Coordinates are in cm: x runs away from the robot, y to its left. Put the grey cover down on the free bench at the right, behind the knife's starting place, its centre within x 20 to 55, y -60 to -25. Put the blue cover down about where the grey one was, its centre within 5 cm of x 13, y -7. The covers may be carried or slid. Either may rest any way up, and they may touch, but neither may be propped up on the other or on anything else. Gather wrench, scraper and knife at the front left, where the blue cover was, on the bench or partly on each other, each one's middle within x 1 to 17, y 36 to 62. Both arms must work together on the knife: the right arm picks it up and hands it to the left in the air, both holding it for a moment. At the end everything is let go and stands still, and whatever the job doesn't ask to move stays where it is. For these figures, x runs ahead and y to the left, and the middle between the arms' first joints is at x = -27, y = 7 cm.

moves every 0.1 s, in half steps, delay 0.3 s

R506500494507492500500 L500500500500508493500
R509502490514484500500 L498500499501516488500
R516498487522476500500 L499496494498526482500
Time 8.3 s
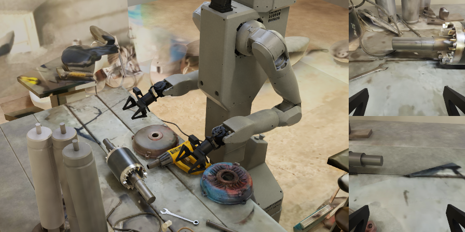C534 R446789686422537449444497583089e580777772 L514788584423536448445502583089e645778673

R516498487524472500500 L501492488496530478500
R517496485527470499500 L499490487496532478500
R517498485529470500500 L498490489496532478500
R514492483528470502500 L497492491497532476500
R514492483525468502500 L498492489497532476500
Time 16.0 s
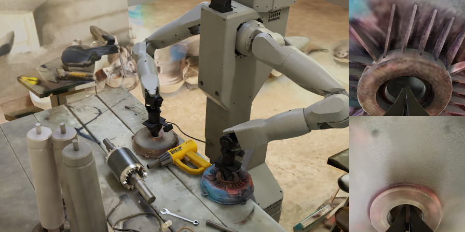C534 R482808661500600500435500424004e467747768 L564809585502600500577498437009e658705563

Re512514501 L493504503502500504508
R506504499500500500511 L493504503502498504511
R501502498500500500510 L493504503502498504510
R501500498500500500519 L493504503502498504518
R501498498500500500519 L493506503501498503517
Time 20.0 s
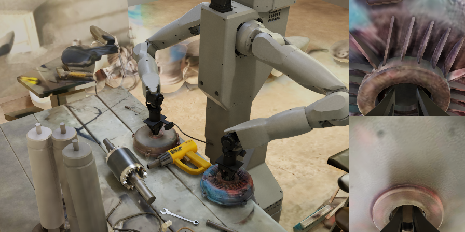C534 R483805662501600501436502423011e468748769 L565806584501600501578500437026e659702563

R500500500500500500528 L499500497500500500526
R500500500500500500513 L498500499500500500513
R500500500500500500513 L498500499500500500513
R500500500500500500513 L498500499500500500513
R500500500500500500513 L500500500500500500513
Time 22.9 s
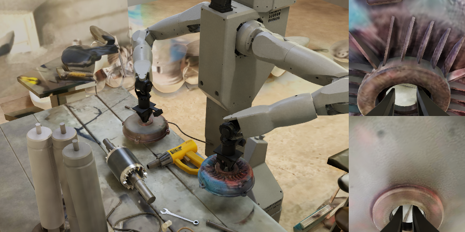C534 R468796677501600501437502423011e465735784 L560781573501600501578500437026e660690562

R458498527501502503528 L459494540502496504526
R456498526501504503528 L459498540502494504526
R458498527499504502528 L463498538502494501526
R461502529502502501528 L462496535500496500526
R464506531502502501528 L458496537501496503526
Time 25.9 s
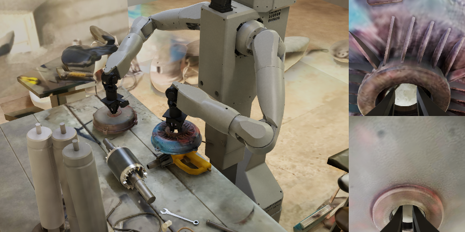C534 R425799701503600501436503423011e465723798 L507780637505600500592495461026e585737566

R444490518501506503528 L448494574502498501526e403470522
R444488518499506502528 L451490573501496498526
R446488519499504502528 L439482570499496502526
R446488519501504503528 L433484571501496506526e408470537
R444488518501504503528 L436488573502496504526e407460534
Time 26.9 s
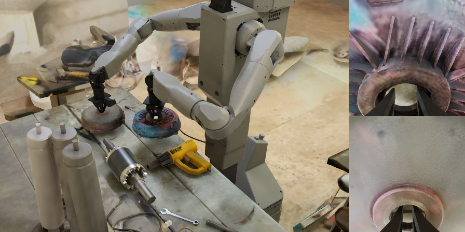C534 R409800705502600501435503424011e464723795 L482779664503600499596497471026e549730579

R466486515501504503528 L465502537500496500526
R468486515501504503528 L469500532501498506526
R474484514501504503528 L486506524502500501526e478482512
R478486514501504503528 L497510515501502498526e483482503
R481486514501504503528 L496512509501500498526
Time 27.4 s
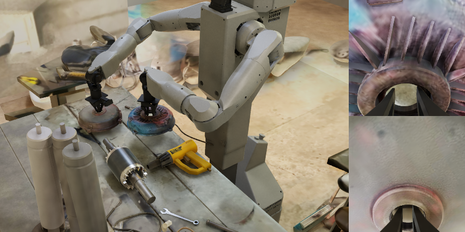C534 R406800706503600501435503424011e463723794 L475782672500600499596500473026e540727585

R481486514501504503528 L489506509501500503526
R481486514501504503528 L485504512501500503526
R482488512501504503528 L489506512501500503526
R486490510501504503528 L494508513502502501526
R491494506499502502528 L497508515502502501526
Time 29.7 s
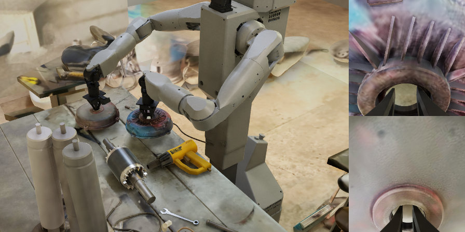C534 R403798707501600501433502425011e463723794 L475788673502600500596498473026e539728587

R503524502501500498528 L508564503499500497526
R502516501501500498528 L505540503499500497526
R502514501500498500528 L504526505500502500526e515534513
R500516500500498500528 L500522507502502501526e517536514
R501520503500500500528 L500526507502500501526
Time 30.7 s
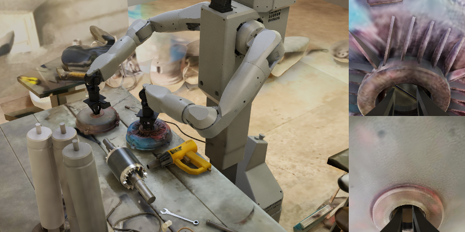C534 R403806707501600501433501426011e463725793 L475806673501600500596499473026e544739591

R502516501500500500528 L503516507500502500526
R501514503500500500528 L506514506501502498526
R502512504501500498528 L508516506501502498526
R502510504503500499528 L508520506500502500526
R502510504503500499528 L510518507500502500526
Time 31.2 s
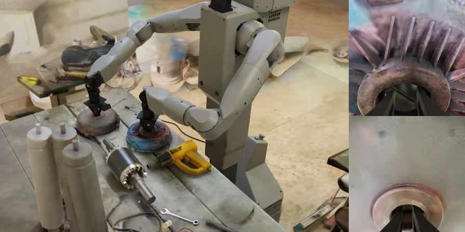C534 R403808707501600500433501426011e463726792 L474808673501600500596499473026e545742592

R502510504501500498528 L512516508499502497526e509518508
R502510504500500500528 L512514508499502497525e509516508
R503510502500500500528 L512516508501502498525
R503510502500500500528 L512514508501502498525
R503508502500500500528 L512514508501502498525
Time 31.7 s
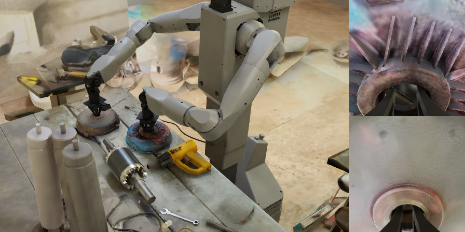C534 R403808707502600500433501425012e463726792 L474808673501600500596499473026e546743593

R503508502500500500528 L510514507501500498525
R503508502500500500528 L510512507501500498525
R503508502500500500528 L510512507501502498525
R502506501500500500496 L510512507501502498495
R502506501 L510512507501500498495
R502506501 L508512506
R505508503 L511520498
R507508504 L511518495
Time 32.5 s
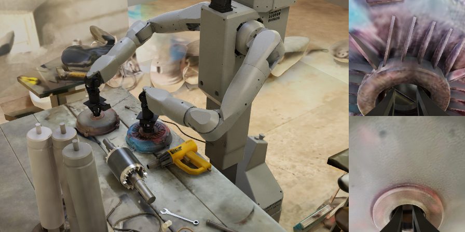C534 R402807706501600499433500426009e464726792 L474807674500600501596500473023e546744593

R507508504 L511520495
R507508504 L508516496
R505508503 L508516496
R503504502 L508516496
R503502502 L508516496
R503502502 L508516496
R503504502 L508516496
R503504502 L508516496
L508516496
L508516496
L508516496
R502482501 L508496496
R502464501 L508478496
R502442504 L509454497
R499426504498500499500 L506440492
R512442525491498489500 L495450497510488499500
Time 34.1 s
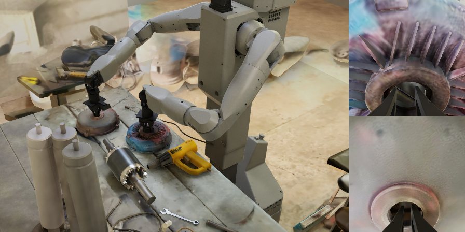C534 R403806707501600500434500425008e464725793 L474805675500600501596500472022e545743593

R528468548485498480500 L491466506522480500500
R536492568484498477500 L497492512528476497500e535530495
R544510578485498476500 L509516511529478493500e544542499
R547510570483498474506 L505518513529478493500
R545504566483498474506 L500512514529476496500
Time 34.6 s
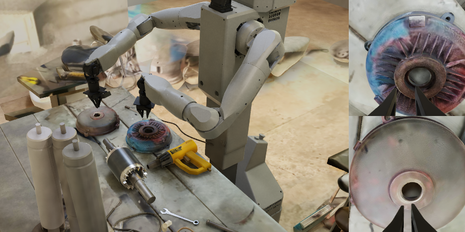C534 R407793712511599489435499424008e466718801 L470789680495599516598508480022e546742593

R541498564482498476510 L500514514531476494500
R542500567482498476507 L502516516531476494500
R542502570483498474510 L503518517531476494507
R541502568483498474507 L504518519531478494507
R540502566482498476510 L505518521531478494509
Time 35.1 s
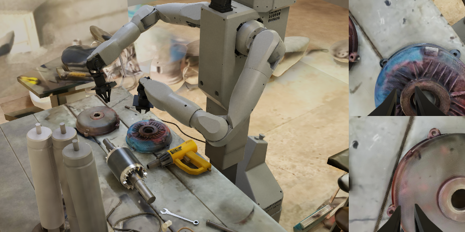C534 R419795726533591473438500422018e472710813 L466786687489590542599511501022e555753596

R543504565484498477507 L504516522531480494506
R542512567487498477509 L503516524531480494508
R540516558487498479506 L504516527529482496506e553556557
R525514538492498487500 L509518523518488495500e539542546
R519522525497498493500 L513522521516492494505
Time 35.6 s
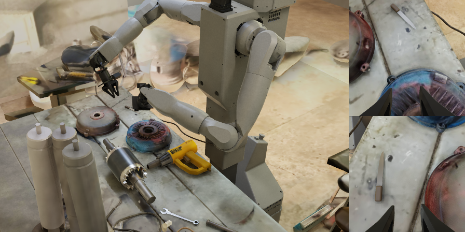C534 R429795740551576460439499421032e477704820 L463784692478575562597508524035e565765604

R517524514 L509516518515492496505
R516524508498500496500 L502510511515490496500
R513522509 L508516510511494495500
R512518508 L509518511508496496500
R508514503 L509518508508498496500
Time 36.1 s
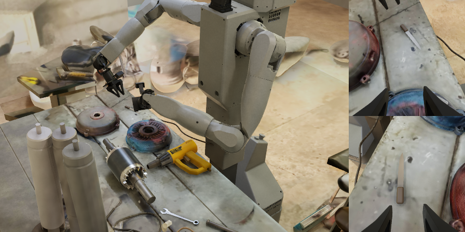C534 R433800747555572458440499420035e479703822 L461782696470564571593505535042e572773614

R506512502e506514502 L509518508508498496500
R506514502 L507516504507496497500
R513520506 L508518506505496496500
R517522511 L510518507506498494500
R505510503 L511518505503500495500
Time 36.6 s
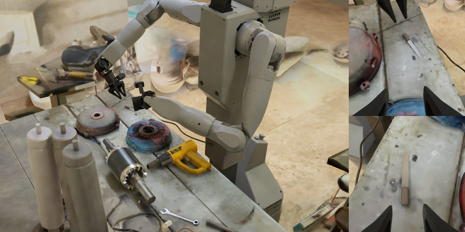C534 R434803747555571457439499420035e479705822 L460781698467559574592503539042e575776618

L509518501
L510520499
L510520499
L510520499
L507516497
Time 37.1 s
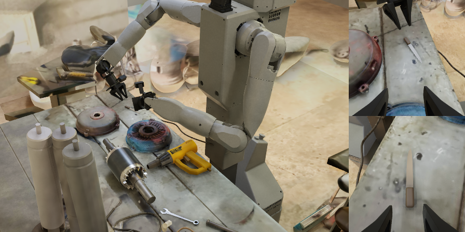C534 R436806749556571458440500420035e480706822 L460781699466556575592501540042e576777620

L504510498
L503506499
L503504499
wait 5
R506514494
R512528489
R516536484
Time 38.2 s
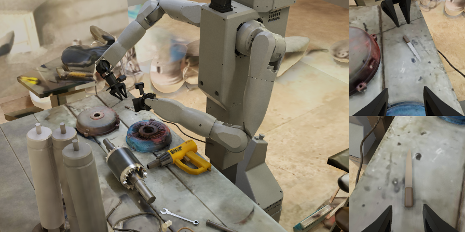C534 R436806749556571458440500420035e480707822 L461783699467557575591500540042e577777620

R517536485498498499500
R514532490
R507528493
R504526493
R505524496
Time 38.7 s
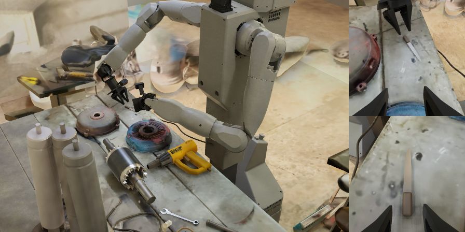C534 R439813746557571458441500419035e479710820 L461783699467557575591500540042e577777620

R507516497500500500464
R503508499500500500464
R498502499500500500478
R498500499500502500487
R498500499500502500487
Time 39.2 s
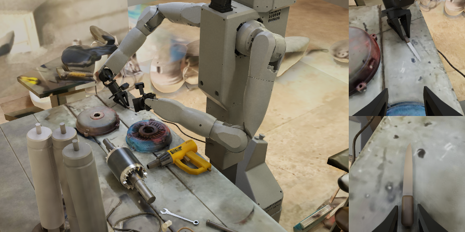C534 R440817745557570458441500419014e479714819 L461783699467557575591500540042e577777620

R500500500500500500487
R501482498
R502464497
R506444494
R504430498
R507428486501508503490
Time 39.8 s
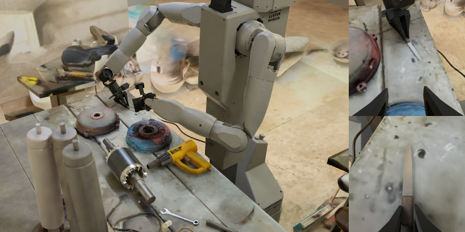C534 R441816745558570458441500419014e480711820 L461783699467557575591500540042e577777620

R511432476501516503490
R520444460500524500490
R524456454500528500490
R527466446500532500490
R529474450501530498490
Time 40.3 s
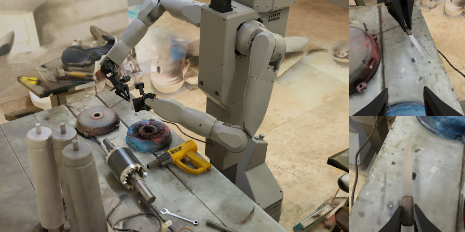C534 R443800739552571452432500426014e481701825 L461783699467557575591500540042e577777620

R522484467499520497490
R517488475498516499490
R514490476500518500490
R514488476503516499490
R517488478501512498490
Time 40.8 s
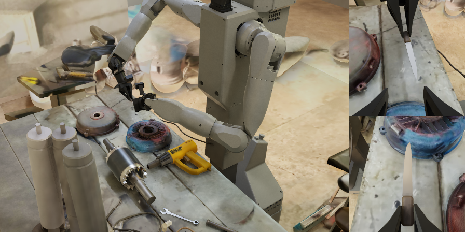C534 R447794727540570441417499444014e483693828 L461783699467557575591500540042e577777620

R511492483498510499490
R508492488500508500490
R507494490500508500490
R509494487500508500490
R509494487500508500490
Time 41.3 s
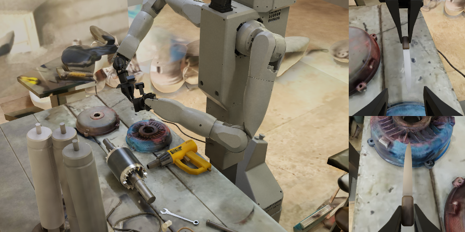C534 R449792722533571437411500454014e484691828 L461783699467557575591500540042e577777620

R509494490501506498490
R506496494
hold
hold
hold
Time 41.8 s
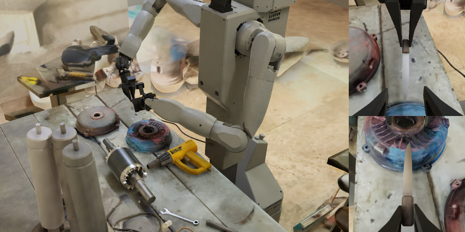C534 R451791720529571436409500459014e484690829 L461783699467557575591500540042e577777620

L495514511
L490530522
L493526522
L493518524
L491512520
L489516519
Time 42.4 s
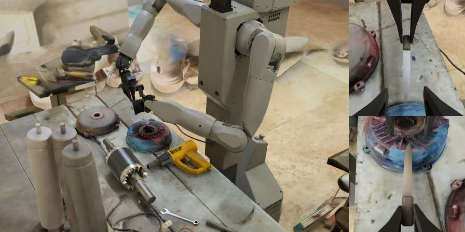C534 R451791720529571436409500459014e484690829 L460788701468558575591498540042e577777621

L490514515
L494508513
L495506514
L494506513
L493508514
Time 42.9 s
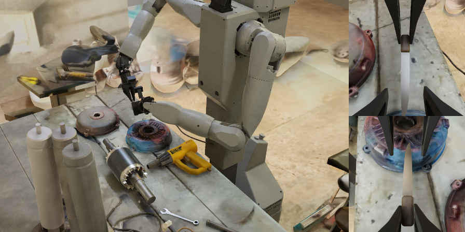C534 R451791720529571436409500459014e484690829 L459792704468557575592499540042e576778624

L494508516
L495504511
L497500508500500500460
L497498505500498500460
L498498503502500501472
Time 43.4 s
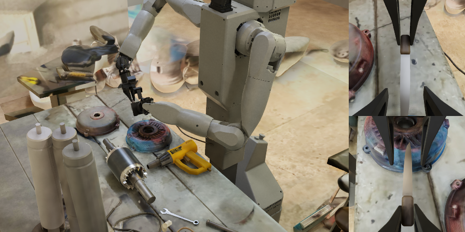C534 R451791720529571436409500459014e484690829 L458794706468557575592499540042e575778626

L498498503502500501489
L499498504500500500489
L499498504500500500489
L498496503
L496496502
L499498502
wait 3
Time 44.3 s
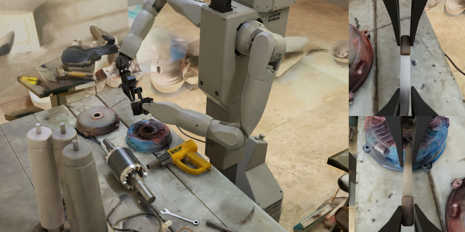C534 R451791720529571436409500459014e484689829 L457794707467557575591499540012e575779627

R500500500500500500532
R500500500500500500532
R500500500500500500527
R500500500500500500507
hold
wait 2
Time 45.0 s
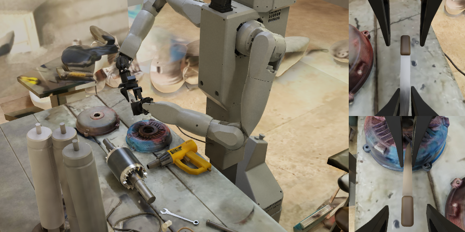C534 R451791720529571436409500459044e484689829 L457794707467557575591499540012e576779626

R493492517500500500505 L510492485
R485484533500500500505 L521484473
R476476554500500500510 L533476457
R469474568502502501508 L540478440
R470480562502502501509 L545486436498494499490
R476484549502500501505 L547490438498492499490
R488490525 L554498442501492498490
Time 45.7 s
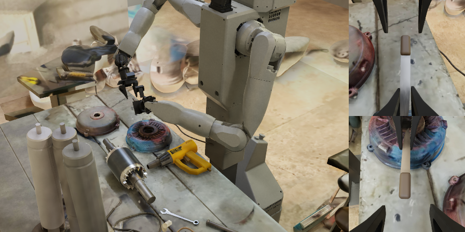C534 R448787727530570435409500459054e485684830 L462789701467557575591500540012e580779622

R496498509 L552504441501490498490
L551508438499486497490
L550510440499486497490
L552508441501488498490
L552508441498488499490
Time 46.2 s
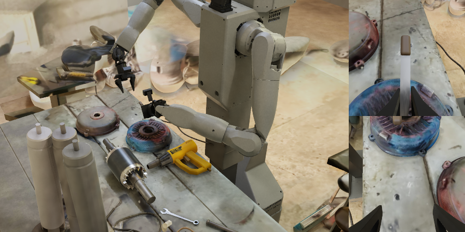C534 R444785734529571435409499459058e487679831 L472787686460557572588500548012e595778614

L552510441498488499490
L551508443501488498490
L552508444501488498490
L552508444499488497490
L554506445498488499490
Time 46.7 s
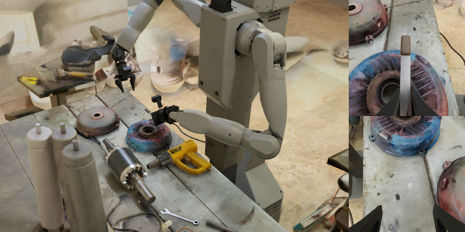C534 R444785734529571435409500459058e487679831 L483787671453557567582500558013e612777609

L551506443500488500490
L552508444501490498490
L554510445501488498490
L551508445498488499490
L553508446499490497490
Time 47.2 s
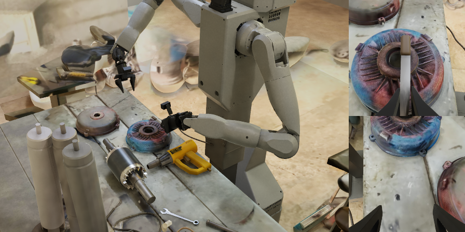C534 R444785734529571435409500459058e487679831 L494788657446557562575499567013e629773606

L552508448501490498490
L551504445500488500490e571472502
L553508446501488498490
L554508452501488498490
L552508451501488498490
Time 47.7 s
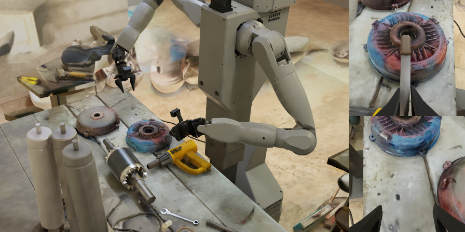C534 R444785734529571435409500459058e487679831 L504788641438557554566500575013e645766604

L552506448499490497490
L552508448501490498490
L552506448500490500490
L553508449501488498490
L553508454501488498490
